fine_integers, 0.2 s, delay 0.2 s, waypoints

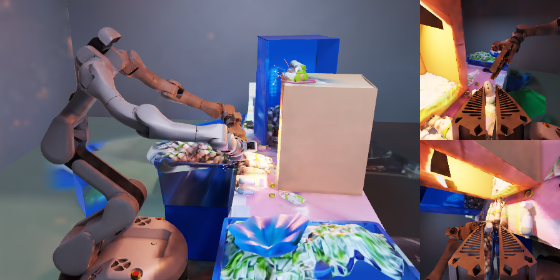R 622 9 166, 23 86 -45, 7 -48 -87, 42. L 612 83 145, 27 -92 -30, -95 -31 8, 29. Camera 637 -1707 850, -10 93 -34, 99 10 0
62151,892,16569,-20523,660,-2840,4170,61153,8307,14520,17005,-11663,11814,2935

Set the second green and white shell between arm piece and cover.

61554,831,15969,-20352,650,-2660,4358,61076,7093,14520,16948,-11704,11824,2600
